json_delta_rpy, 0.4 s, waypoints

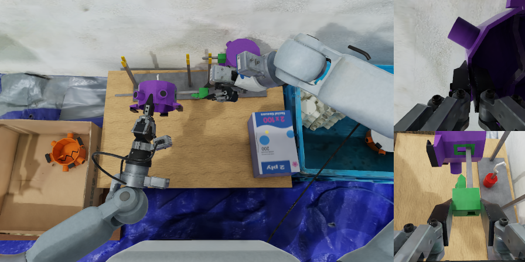R 468 -14 464, 12 62 -77, 99 -2 14, 29. L 448 136 484, 97 -17 15, 12 -17 -98, 4. Camera 143 1 1184, 28 1 -96, 0 -100 -2

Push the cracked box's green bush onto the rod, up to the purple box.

{"right": {"position": {"x": 0.3, "y": 1.6, "z": -1.2}, "rotation": {"roll": -0.1, "pitch": 0.1, "yaw": 0.0}, "grip": 0.00}, "left": {"position": {"x": -0.1, "y": -0.1, "z": 0.0}, "rotation": {"roll": 0.0, "pitch": 0.1, "yaw": 0.0}, "grip": 0.00}}
